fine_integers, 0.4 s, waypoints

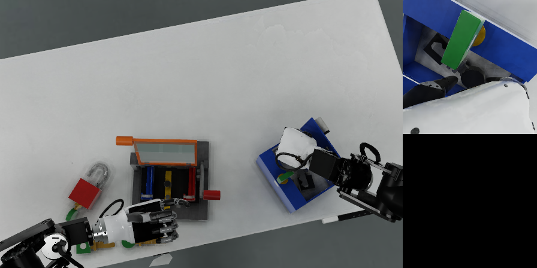R 362 -273 62, -8 -20 -98, 69 69 -20, 40, tips -18 113 202, -18 176 219, -32 110 174, -53 115 167, -72 125 156. L 286 38 276, 2 -74 67, 21 -66 -73, 50, tips 29 107 190, 32 190 199, 39 126 148, 60 131 142, 81 134 135. Camera 170 16 1276, 25 -6 -97, -24 -97 0
36166,-27284,6207,11786,28859,-3416,4023,-1840,11297,20215,-1827,17641,21935,-3162,10960,17405,-5280,11497,16683,-7196,12491,15636,28621,3822,27581,947,11888,-26881,4995,2928,10656,18969,3157,19005,19918,3864,12588,14819,6032,13074,14192,8147,13439,13518

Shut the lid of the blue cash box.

35756,-27521,10364,11959,28925,-3276,4703,-1844,11327,20203,-1839,17576,21945,-3159,10958,17396,-5280,11497,16682,-7196,12491,15636,28628,3825,27569,937,11905,-26884,5583,2934,10716,18971,3160,18983,19923,3864,12588,14819,6032,13074,14191,8147,13439,13517
